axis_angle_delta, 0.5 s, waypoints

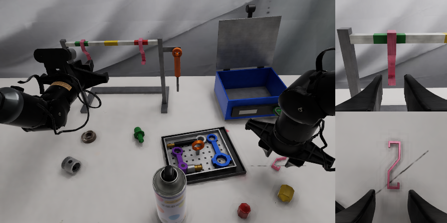R 317 -240 55, 20 -17 -97, -66 -75 -1, 36. L 541 233 176, 100 -3 -8, -3 -100 0, 25. Camera 16 -12 480, 73 4 -68, 1 -100 -5

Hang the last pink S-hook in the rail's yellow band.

right position: 0.0 -0.5 -2.4; rotation: 0.71 0.03 -0.70 0.7; gripper: 3.6
left position: 0.0 0.0 0.0; gripper: 2.5
